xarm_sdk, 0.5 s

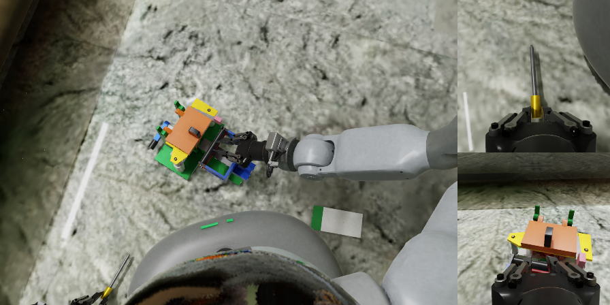R 397 -30 195, 40 70 -60, 87 -49 0, 23. L 75 362 33, 32 -28 -91, -67 -74 0, 16. Camera 115 -5 1261, 24 -5 -97, -20 -98 0
right.set_servo_cartesian([396.9, -29.8, 195.4, 179.6, -53.4, 61.0])
right.set_gripper_position(203)
left.set_servo_cartesian([75.3, 362.4, 33.2, -179.7, -24.8, -42.0])
left.set_gripper_position(140)

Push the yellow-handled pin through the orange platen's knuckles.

right.set_servo_cartesian([396.8, -29.6, 195.3, 179.6, -53.3, 61.1])
right.set_gripper_position(207)
left.set_servo_cartesian([78.2, 359.1, 56.9, -179.7, -25.1, -41.8])
left.set_gripper_position(0)
